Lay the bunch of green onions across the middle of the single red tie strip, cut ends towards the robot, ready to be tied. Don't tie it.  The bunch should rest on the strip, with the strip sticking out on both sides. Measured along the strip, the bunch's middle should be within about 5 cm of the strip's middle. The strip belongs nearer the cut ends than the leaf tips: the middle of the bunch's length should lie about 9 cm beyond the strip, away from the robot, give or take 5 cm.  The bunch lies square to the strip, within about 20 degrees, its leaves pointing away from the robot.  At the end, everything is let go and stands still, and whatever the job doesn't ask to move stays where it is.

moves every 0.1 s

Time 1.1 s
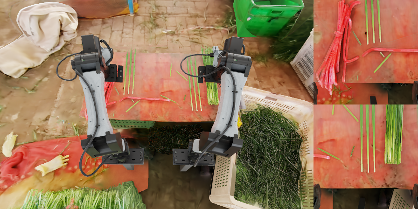C562 R562655362498589546600502499098 L451655362500587548600501499098

R505508512
R510516523
R509515521
R510519523498500500500
R512519528
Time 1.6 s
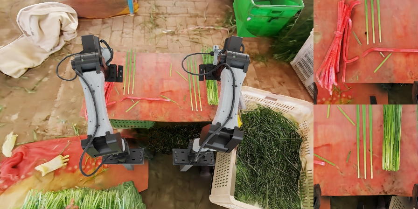C562 R565660369499588547600501499098 L451655362500587548600501499098

R515523533499501500500
R511520523
R510520523
R512519527
R515525533
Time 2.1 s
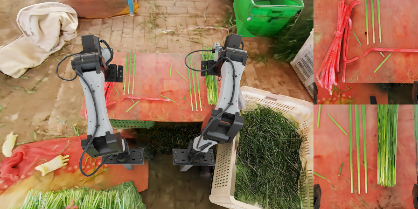C562 R571668381501588547600501497098 L451655362500587548600501499098

R511523523
R510523523498500501500
R511521526
R514525533
R511520524
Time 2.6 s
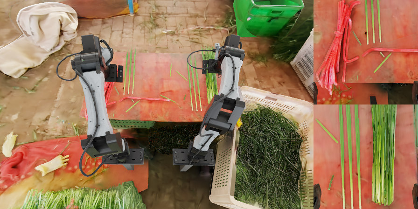C562 R576679391501590544600501496098 L451655362500587548600501499098

R510518525500500501500
R511515529
R514520535502501500500
R512514528
R512512528
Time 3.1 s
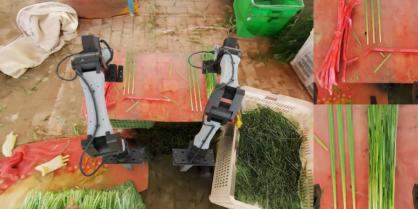C562 R579690399500591541600502496098 L451655362500587548600501499098

R514511532504501500500
R517517537504501499500
R513514527
R513516526
R515515531504501499500
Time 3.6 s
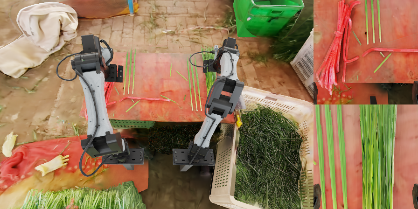C562 R584698409501591541600501494098 L451655362500588548600501499098

R516518535504501499500
R513518525
R511515522
R511509522503500499500
R511507522504500499500
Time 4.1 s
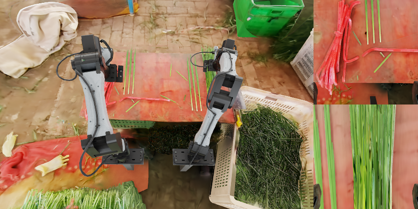C562 R587707416501591541600501494098 L451655362500588548600501499098

R510508519503500499500
R509508516
R509505516503500499500
R508503515503500499500
R509502515503500499500
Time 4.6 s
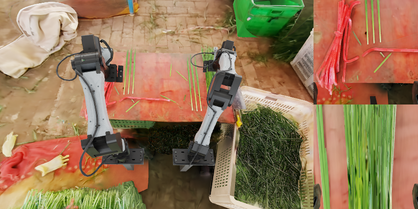C562 R588711419501591541600501494098 L451655362500588548600501499098

R508502515503500499500
R509503514503500499500
R508502512503500499500
R507499511503500499500
R506497510503500499500
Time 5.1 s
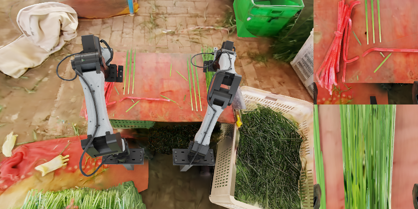C562 R589713420501591541600501494098 L451655362500588548600501499098

R506496510503500499500
R506497510503500499500
R506497510503500499500
R505499506
R503499503
R501499502
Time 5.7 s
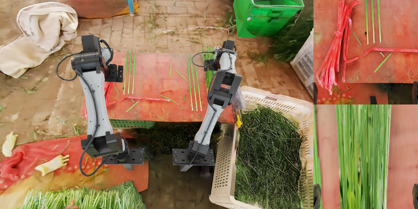C562 R591712422502590543600500494098 L451655362500588548600501499098

R500499502
hold
hold
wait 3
R498511504
R498520507
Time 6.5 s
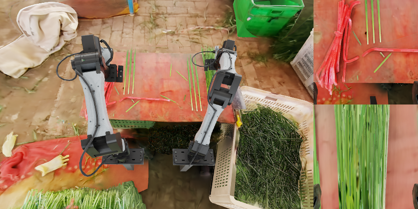C562 R592713424503589545600500494098 L451655362500588548600501499098

R496527506499501501500
R495522501497501501500
R495520497497501501500
R496518496
R496520495498501501500
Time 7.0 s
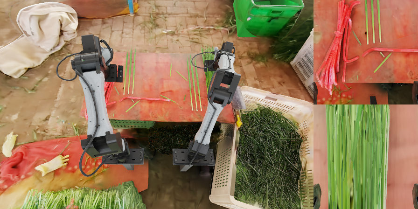C562 R593718427504588547600499494098 L451655362500588548600501499098

R495524491496501502500
R494526490494501502500
R494525490495501502500
R494523491496501502500
R494521491496501502500
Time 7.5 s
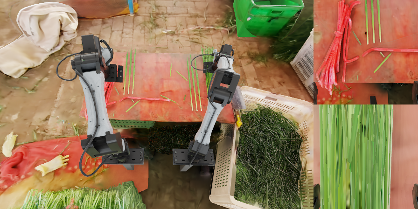C562 R593722428504588547600499494098 L451655362500588548600501499098

R494519490495501502500
R494517490495501502500
R494515490495501502500
R494513490496501502500
R494513491496501502500
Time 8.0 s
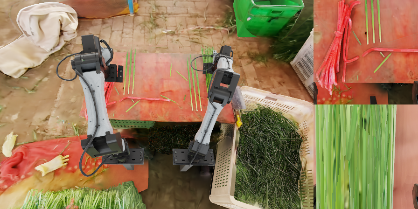C562 R592725426503589545600500493098 L451655362500588548600501499098

R495510492496501502500
R496505496
R496503497
R497503498
R497502498
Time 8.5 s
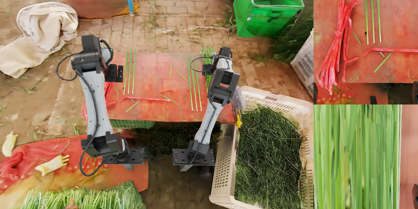C562 R592726425502590544600501492098 L451655362500588548600501499098

R498501499
hold
hold
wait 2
R500500500500500499460
R500500500500500500460
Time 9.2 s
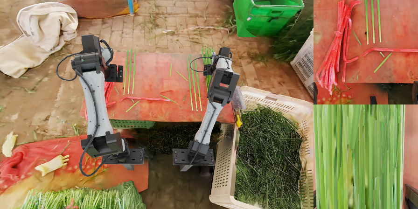C562 R591727425502590543600501493070 L451655362500588548600501499098

R501500500500500499460
R503499500500501499460
R503499500500501499460
R503499500501501499460
R503499500501501499460
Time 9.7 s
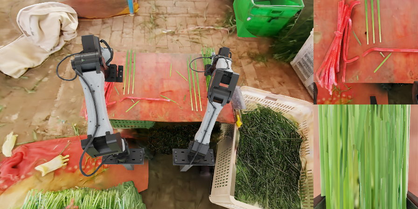C562 R590727425501590543600502493060 L451655362500588548600501499098

R503489500503501499490
R503479500506501499490
R502462500503501499490
R502445500499500499490
R503445503
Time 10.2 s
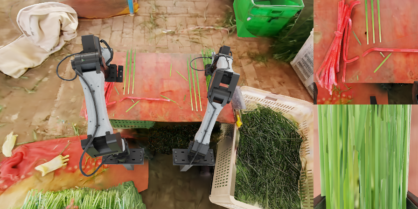C562 R590724422500593537600503492060 L451655362500588548600501499098

R506453513507500497490
R506461518510500497490
R505461518511500498490
R505461518511499498490
R504462518511499498490
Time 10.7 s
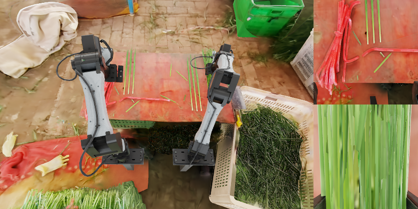C562 R590722421501594535600502492060 L451655362500588548600501499098

R504464517510499498490
R503470513509499499490
R501477508506499499490
R499483504504499500490
R499484504504499500490
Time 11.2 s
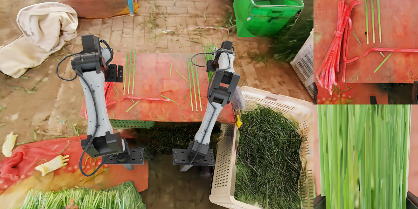C562 R591717424503592540600501492060 L451655362500588548600501499098

R499485503504499500490
R498488502503499500490
R499492502
hold
R500503500
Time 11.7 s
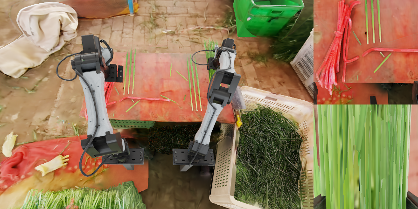C562 R591713425503590543600501493060 L451655362500588548600501499098

R499504499
R500505499
R488505495
R475504492
R463505486
R453506481496499501490
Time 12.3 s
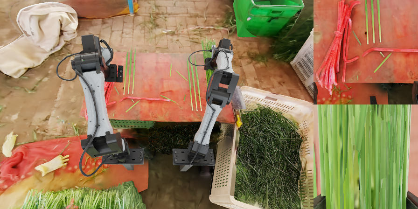C562 R584712425502589545600501495060 L451655362500588548600501499098

R452507481496500500490
R469509484496502500490
R473511483496503499490
R471512481496504499490
R467513478495504498490
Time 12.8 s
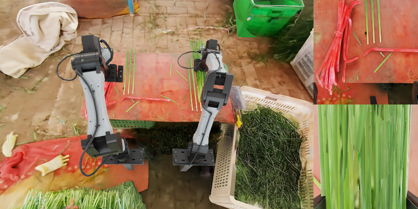C562 R568711421499590544600502498060 L451655362500588548600501499098

R472512482496504499490
R470511484497503499490
R470511482497503499490
R467512479496504498490
R475513482496504498490
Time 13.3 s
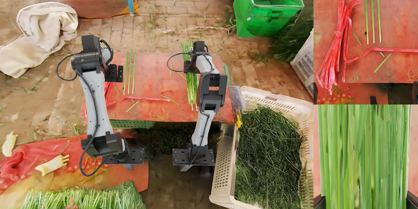C562 R553710417498590544600502501060 L451655362500588548600501499098

R473513483496504498490
R472513481496504498490
R469513479496504497490
R476513482496504497490
R476512483496504497490
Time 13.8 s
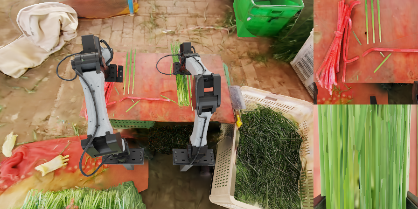C562 R538710414495590543600504503060 L451655362500588548600501499098

R476513482496505496490
R472514479496505496490
R479514480496504496490
R478514480496504496490
R478514480496505495490
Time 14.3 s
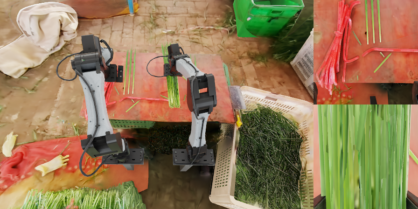C562 R524710411494590543600505505060 L451655362500588548600501499098

R473515478496505495490
R480514481496505495490
R480514483497504495490
R479514484497505494490
R475514485498505494490
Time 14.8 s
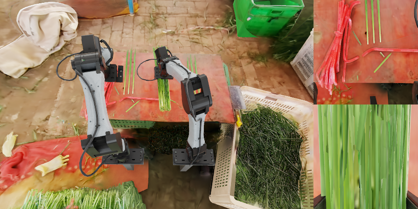C562 R510710405494591541600504506060 L451655362500588548600501499098

R481514488498505495490
R478515492499505495490
R477518493499506494490
R472522492498506493490
R479526493497505493490
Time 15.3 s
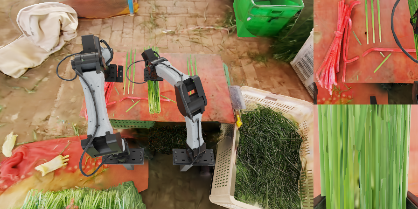C562 R495709401491590542600506507059 L451655362500588548600501499098

R483535492497505493490
R489539494497506492490
R492540497498507492490
R491537498499506492490
R493533498500505493490
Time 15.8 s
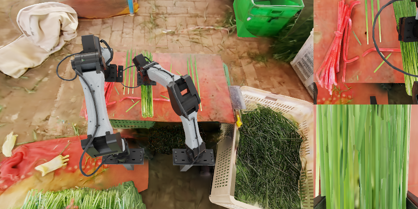C562 R487715398492592539600506507059 L451655362500588548600501499098

R496528500500505493490
R502528502500505493490
R506531503500505492490
R508533503500505492490
R509534501499504491490
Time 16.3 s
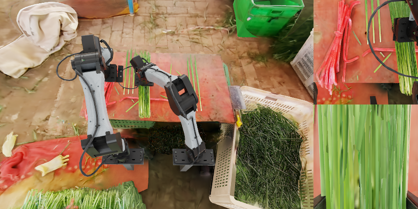C562 R484717399491591541600508506059 L451655362500588548600501499098

R511537498498504491490
R512537497498504490490
R512536496498504490490
R514536494497504490490
R514536494496504490490
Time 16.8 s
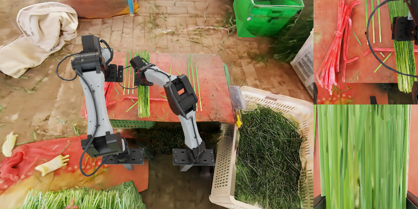C562 R483717400490590543599508506059 L451655362500588548600501499098

R514536493496504490490
R514536493496504490490
R514535493496504490490
R513531493497503490490
R511521495498502493490
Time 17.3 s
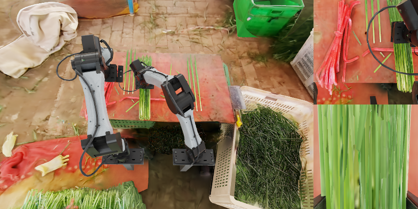C562 R485725398497592540600502504059 L451655362500588548600501499098

R506507498500502496490
R504501500
R504501500
R503501500
R502501500
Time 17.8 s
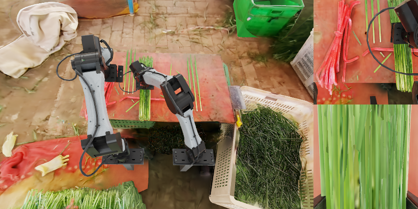C562 R486726398499591540600500502059 L451655362500588548600501499098

R502501499
R502501499
hold
hold
R500501499499499500540
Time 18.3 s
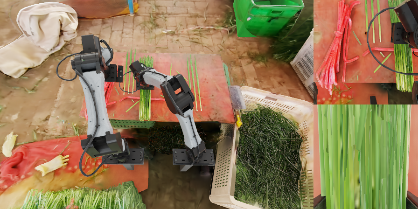C562 R486726398500591541600500502063 L451655362500588548600501499098

R500501499499499500540
R500501499499499500531
R498502498
R498502498
R498501498
R498502498
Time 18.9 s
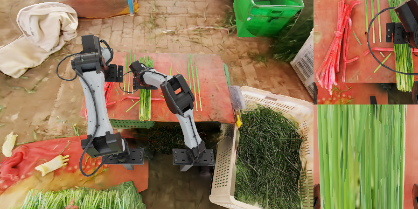C562 R487726399501591541600498501097 L451655362500588548600501499098

R498486498
R498471499
R495449503501500503500
R491430509505500505500
R491425510506500506500
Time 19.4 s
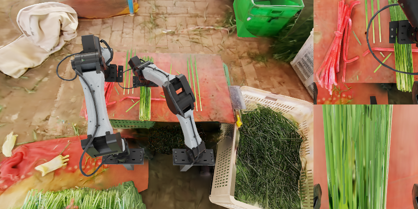C562 R488715396504593535600495502097 L451655362500588548600501499098

R491427510506500506500
R493450507505500505500
R495472505504500505500
R497487503503500503500
R498490501502500503500
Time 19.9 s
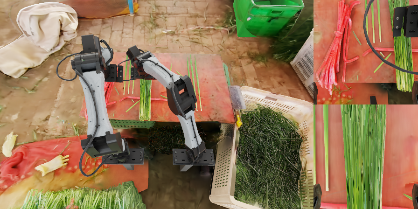C562 R487702398501592539600498502097 L451655362500588548600501499098

R498490501502500502500
R498490501
R498490502
R498491502
R498493502
R499495501
R499497501
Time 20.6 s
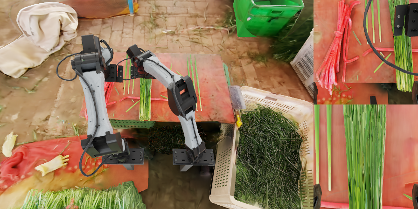C562 R486700398500592540600499502097 L451655362500588548600501499098

hold
hold
hold
R500502500
R500502499
